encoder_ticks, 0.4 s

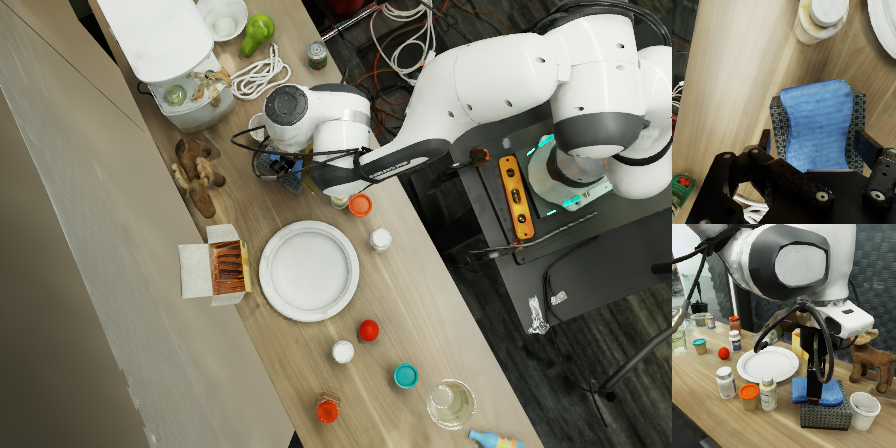R joints -8 19 -11 -117 3 135 39, 562 -191 83, -1 -1 -100, 86 50 -2, 83. Camera 592 142 1321, -4 -14 -99, -95 32 0
1962,2261,1918,720,2078,3582,2491,83

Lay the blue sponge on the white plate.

1958,2276,1920,730,2095,3591,2479,83
